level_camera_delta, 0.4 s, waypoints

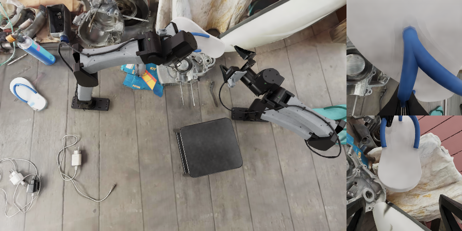R 236 633 366, -62 8 78, 34 -87 36, 97. L 63 616 410, 46 63 63, 68 -71 21, 5. Camera 890, 0 98 19, 100 0 0

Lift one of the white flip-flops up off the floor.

R496498501501500500501 L500502504504497500495
